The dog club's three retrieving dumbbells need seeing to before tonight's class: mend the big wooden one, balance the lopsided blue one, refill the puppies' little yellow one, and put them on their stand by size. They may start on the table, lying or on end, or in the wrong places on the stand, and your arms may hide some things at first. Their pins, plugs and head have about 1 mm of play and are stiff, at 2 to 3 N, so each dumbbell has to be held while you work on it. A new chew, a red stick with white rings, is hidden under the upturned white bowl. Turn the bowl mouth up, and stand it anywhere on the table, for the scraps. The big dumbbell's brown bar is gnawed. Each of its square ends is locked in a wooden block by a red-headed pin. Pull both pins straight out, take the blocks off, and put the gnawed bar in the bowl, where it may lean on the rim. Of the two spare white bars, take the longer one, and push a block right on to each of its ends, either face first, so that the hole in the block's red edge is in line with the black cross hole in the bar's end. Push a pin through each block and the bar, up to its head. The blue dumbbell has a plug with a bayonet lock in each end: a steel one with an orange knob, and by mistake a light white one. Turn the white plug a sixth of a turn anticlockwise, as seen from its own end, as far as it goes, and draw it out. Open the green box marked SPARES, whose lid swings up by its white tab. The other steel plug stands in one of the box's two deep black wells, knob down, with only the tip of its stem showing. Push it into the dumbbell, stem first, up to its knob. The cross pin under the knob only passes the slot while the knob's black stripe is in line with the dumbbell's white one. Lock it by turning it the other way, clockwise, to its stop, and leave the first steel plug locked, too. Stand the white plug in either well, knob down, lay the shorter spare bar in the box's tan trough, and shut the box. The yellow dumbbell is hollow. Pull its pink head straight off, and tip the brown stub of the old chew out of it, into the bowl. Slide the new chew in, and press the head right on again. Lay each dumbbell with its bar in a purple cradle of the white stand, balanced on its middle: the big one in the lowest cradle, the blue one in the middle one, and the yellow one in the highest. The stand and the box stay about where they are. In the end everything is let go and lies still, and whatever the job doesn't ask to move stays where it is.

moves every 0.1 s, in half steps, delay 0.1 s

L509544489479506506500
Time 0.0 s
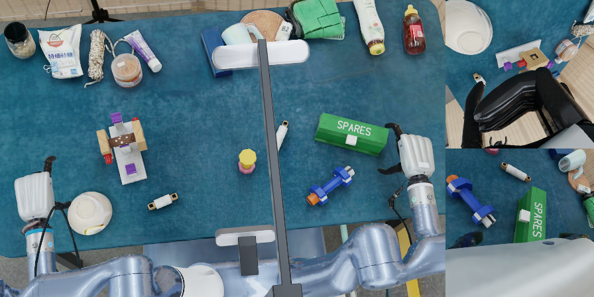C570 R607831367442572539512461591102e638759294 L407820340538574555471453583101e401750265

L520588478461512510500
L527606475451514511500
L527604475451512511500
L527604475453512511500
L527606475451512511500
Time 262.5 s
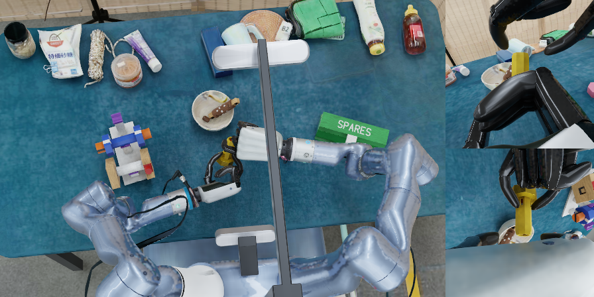C570 R517833371456584532410461480056e605770337 L507843367512511599597519486023e436785319

R595566512463522468500 L498496498
R597576518461522466500 L496494498500502504490
R598580521460522464500 L485480492504510519490
R596578522462522464500 L477470486507516531490
R582566523469518469500 L468458479508522541490
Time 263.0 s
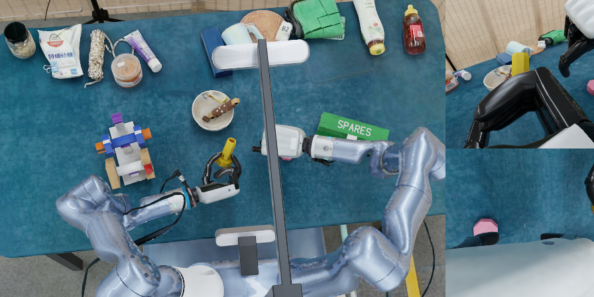C570 R541853374488599502401487509057e609761337 L505839365516510598594530481023e434774322

R566554519474514475500 L465452474507526547490
R535526512487508487500 L460448476509528549490
R510508505 L462450476511528549490
L468458479509524543490
L474464483506520535490
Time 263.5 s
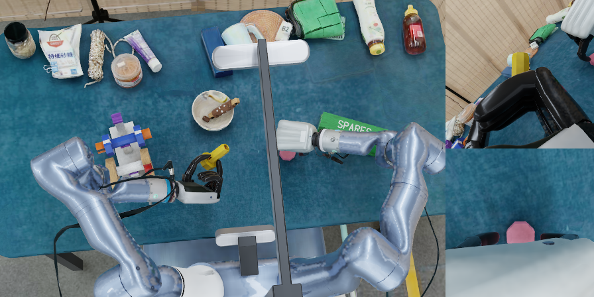C570 R549860376499600491401500516057e606759339 L497827358534514593567565466023e433743328

L485480490504510519490
L494494499503502506490
L496502500
L496500504
hold
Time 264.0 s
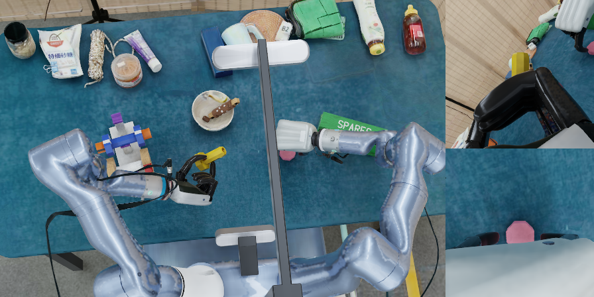C570 R549859376499600491401500516057e606760339 L495824357537515592560571464023e436733327

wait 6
R500512502
R500522504500498500500
R500526500
R504522498500496500500
R504518498
R502516498
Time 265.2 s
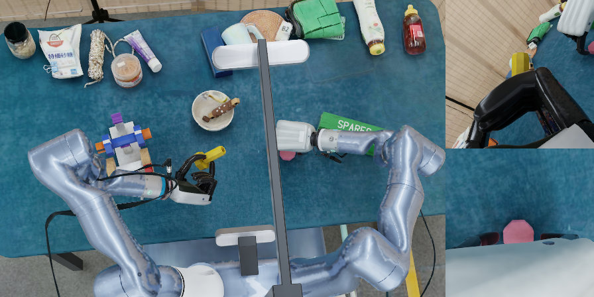C570 R549863378498600492401499514057e604764339 L495824357537515592560571464023e436733327

R502518498
R502518498
R504518498
R502512496
R502506496
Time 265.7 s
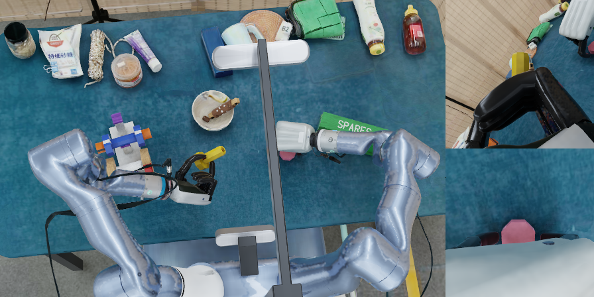C570 R549866378498600492401499514057e603767339 L495824357537515592560571464023e436733327

R502504496
R502504496
R502504496
R502504496
R502504496
R502502496
R502502496
R502502498
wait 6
R500502498500500500460
R500500498500500500460
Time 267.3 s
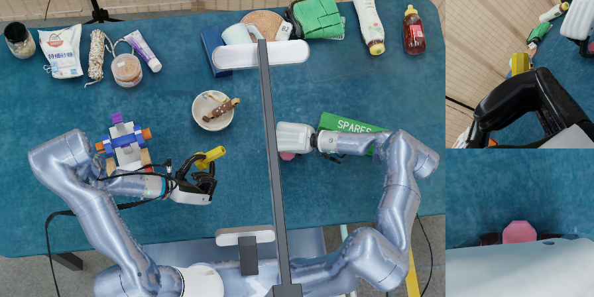C570 R549867378498600492401500514042e603768339 L495824357537515592560571464023e436733327

R500500500500500500463
R500500500500500500463
R500500500500500498463
hold
hold
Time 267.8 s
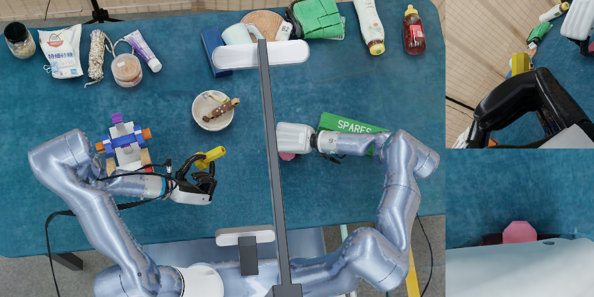C570 R549867378499600492401500514042e603767339 L495824357537515592560571464023e436733327

R498482500500500502490 L500502498
R498464500
R482436498497502514490
R466420494491504523490
R449410487486506537490
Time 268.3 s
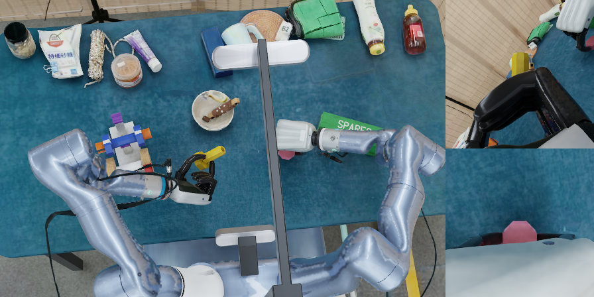C570 R546857376490599487402492516042e605763339 L495824357537515592560572464023e436733327

R437408483483506546490
R434408479483508550490
R434412479483508550490
R432410475481508550490
R432410475483508550490
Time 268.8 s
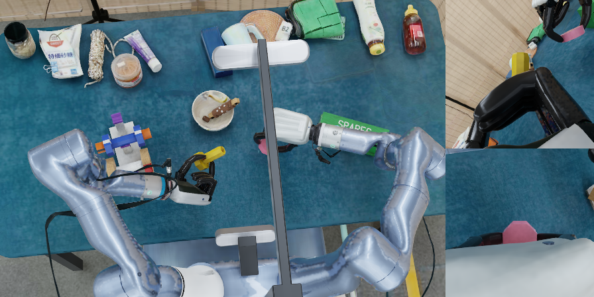C570 R530834370450583474414456526042e608764337 L495825357537515592560571464023e436733327

R430410474481508550490
R430412474479508550490
R436430477483508542490
R440450478486506535490
R454478483492504521490
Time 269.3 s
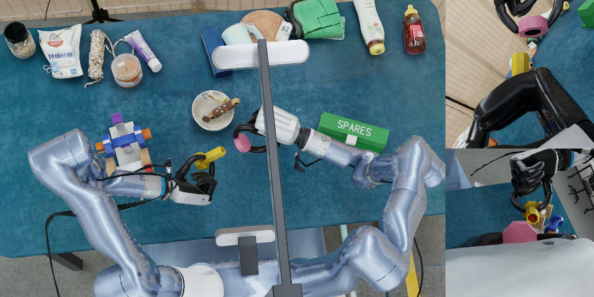C570 R514816364422553468438433540042e608771335 L495825357537515592560571464023e436733327

R465498488497502510490
R482502496
R494500501
R498496504
R498496502
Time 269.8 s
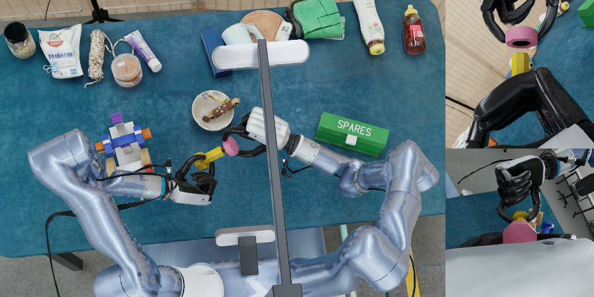C570 R510816363420550468441431542042e605776334 L495825357537515592560571464023e436733327

R498496502
R498496502
R498496502
R498496502
R498496502
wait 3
R498502498502498500490
R496506496504498502490
R490510495
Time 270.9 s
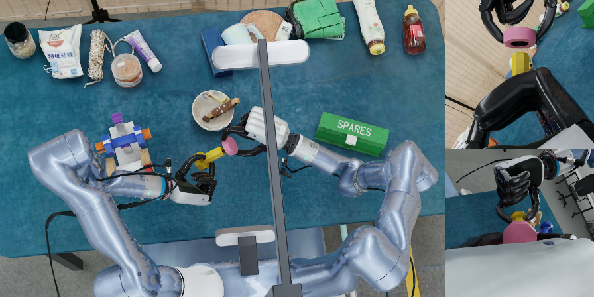C570 R509816363419549468441430540042e605777334 L495825357537515592560571464023e436733327

R488512495
R487512495
R486510497
R490508499
R492508499
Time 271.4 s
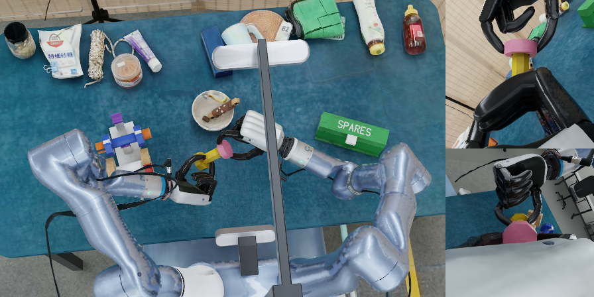C570 R506818361419549468441429540042e602780334 L495825357537515592560571464023e436733327

R492508499
R490508497
R488508497
R490506497
R496504500
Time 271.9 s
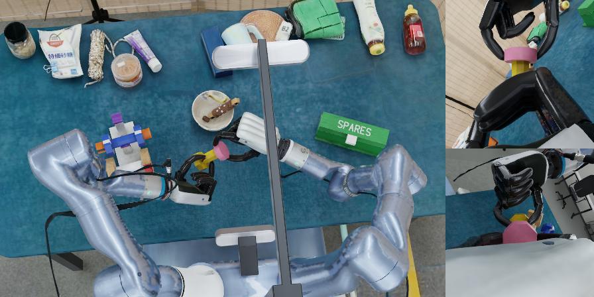C570 R504820361419549468442429540042e601781334 L495825357536515592560572464023e436733327

L504496498
L504496498
L504496498
L504496498
L504496498
L504496498
L504496498
L504496498
L504496498
L504498498
L504498498
L504498498
R498502498500500498524 L504498498
R498502498500500498524 L504498498
R498500498498498500520 L504496498
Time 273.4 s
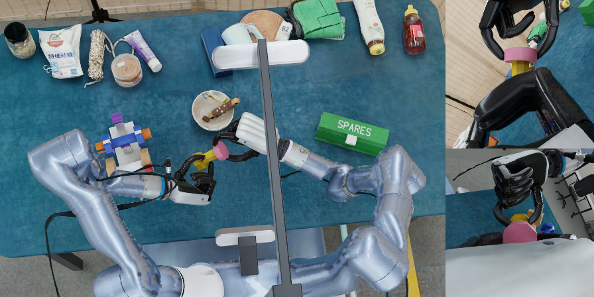C570 R503820361419550468441430540051e601781334 L495824357537515592561571464023e436733327

R502500500500500500506 L498502502
L496504502
L494504501
L494504503
R528480501 L494504503
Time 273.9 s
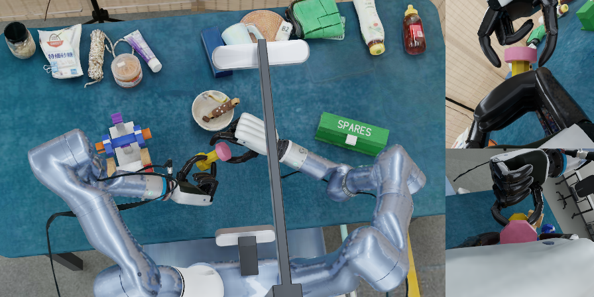C570 R503820360419550468441430540054e602780334 L496824356537515592561571464023e436733327

R552458502 L494504503
R542468504 L494504503
R516490502 L494504503
R502502498 L491504507498496500490
R502504498 L489504509498492496490
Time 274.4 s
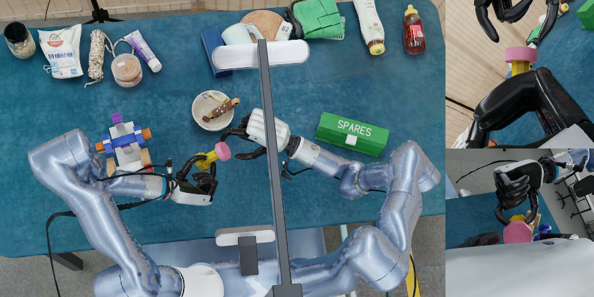C570 R509814361419549468442429540054e606776334 L495824357536515592561571464023e434735326

R502504498 L473504523498472484490
L460506538495456475490
L446508551491442467490
L442508558492436461490
L437510560490434461490
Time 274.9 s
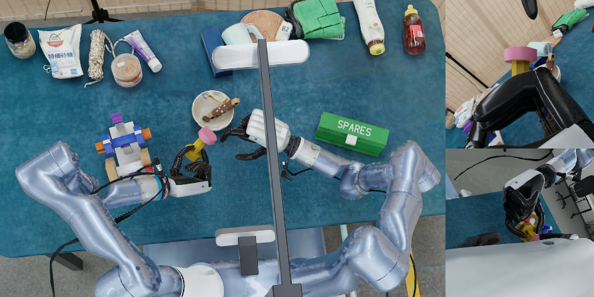C570 R510815361419549468441430540054e606776334 L485825367502515599584553490023e426746323

L439508560492434461490
L439508560492434461490
L440510558492432459490
L438508558492432461490
L440510556490434459490
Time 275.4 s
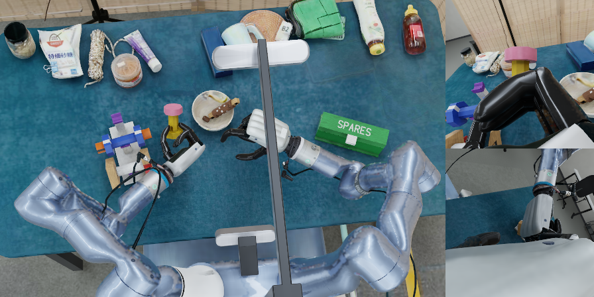C570 R510815361419550468441430540054e606776334 L470827383454529584588522541023e421764317

L441508544492434461490
L441510530492434461490
L444512514490434459490
L445510506492434461490
L447510502492434459490
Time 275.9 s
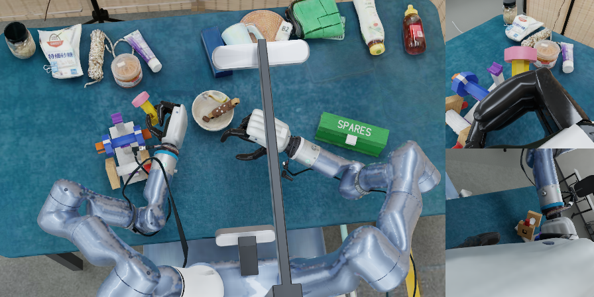C570 R510815361419550468441430540054e606776334 L455829390430555546554500584023e426777316

L445510502492434461490
L447508502492434461490
L449510503492436461490
L449510503492436461490
L451508503492436459490
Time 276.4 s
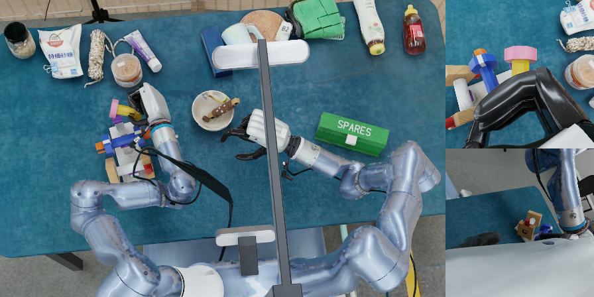C570 R510815361419550468441430540054e606776334 L441830392440580501497497600023e435783319

L462508502494446465490
L470506503495456473490
L488506501496478485490
L500502500499494494490
hold
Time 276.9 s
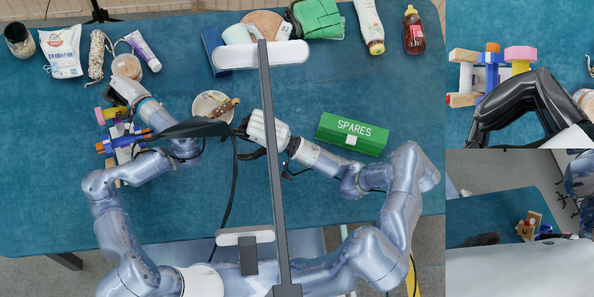C570 R510815361419550468441430540054e606776334 L434831392459589482467504594023e441782323

hold
hold
L504512502
L504520502
L504516500
L502514502
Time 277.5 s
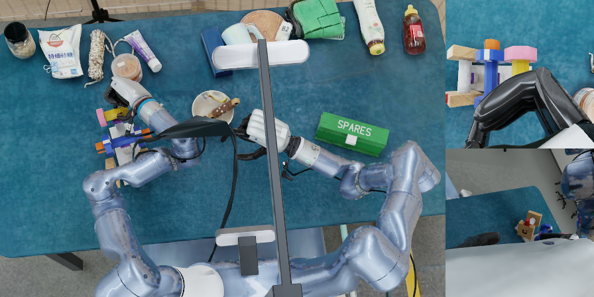C570 R510815361419550468441430540054e606776334 L435834392460590482467504594023e441783323

L500514502
L502516500
L502514500
L500514500
L500514500
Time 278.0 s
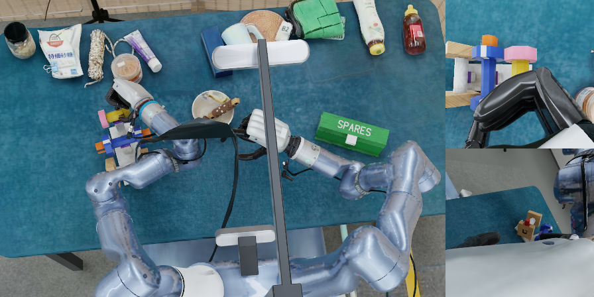C570 R510815361419550468441430540054e606776334 L435837393460590482467504594023e442785323

L500510500
L498506498
hold
hold
hold
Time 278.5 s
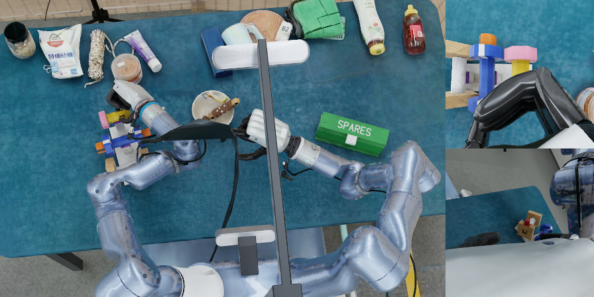C570 R510815361419550468441430540054e606776334 L435839392459590482467504594023e443785322

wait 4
L500500500500502500520
L500500500500502500520
L500500500500500500515
L498500500500498500506
L498498502500498500505
hold
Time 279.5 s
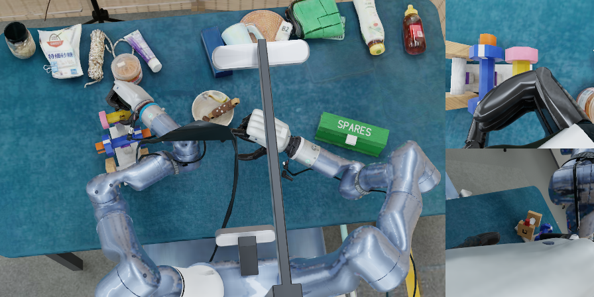C570 R510815361419550468441430540054e606776334 L435839392459590482467504594031e443785323

hold
L517482506
L533462514
L522444516514502501500
L501438512526500503500
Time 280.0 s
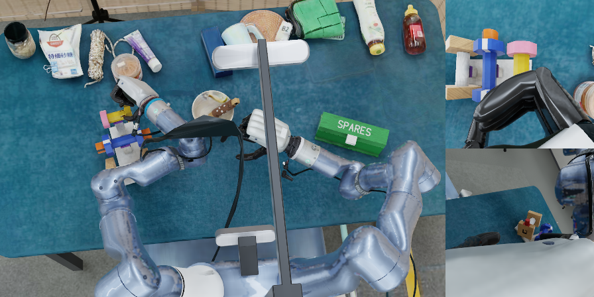C570 R510815361419550468441430540054e606776334 L440832395460590486468500595032e442784323

L450442501544498507500
L414450493557498508500
L389460484553498510500
L393462487545500509500
L393478487508500505500e426466460
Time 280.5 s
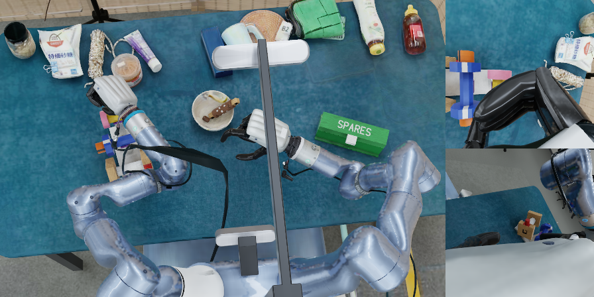C570 R510815361419550468441430540054e606776334 L421820394456586526468458585032e429783314

L397492487476500501500e426436474
L399500489454498497500
L399510489440498494500
L418508493449500491500
L438508495459500492500
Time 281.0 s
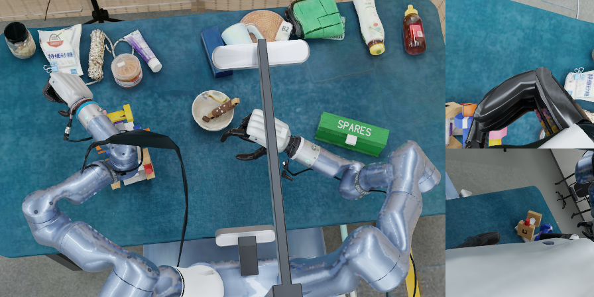C570 R510815361419550468441430540054e606776334 L395821390457590490467495594032e415769309

L474504501479500494500
L496498504
L504500502
hold
hold
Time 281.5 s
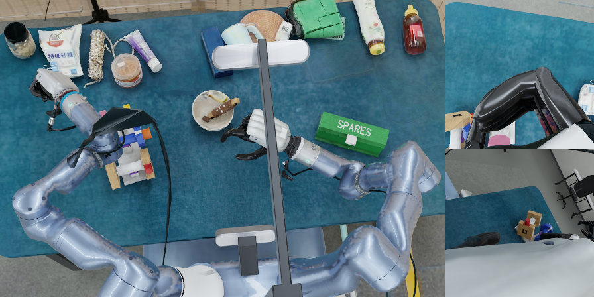C570 R510815361419550468441430540054e606776334 L392822390459589482467505594032e413763309

hold
hold
hold
hold
hold
